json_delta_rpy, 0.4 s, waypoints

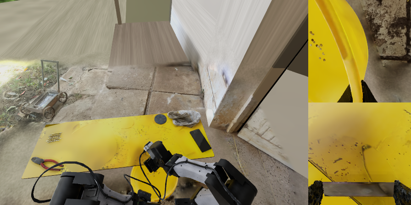R 230 -13 40, 43 42 -80, 69 -72 -1, 77. L 53 17 -34, 40 -20 -90, -85 30 -44, 8. Camera -101 -18 868, 67 -2 -74, -3 -100 0

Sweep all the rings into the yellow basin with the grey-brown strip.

{"right": {"position": {"x": 67.0, "y": 13.4, "z": 10.6}, "rotation": {"roll": -1.0, "pitch": 0.2, "yaw": -13.4}, "grip": 0.40}, "left": {"position": {"x": -0.1, "y": 0.1, "z": -0.1}, "grip": 0.00}}
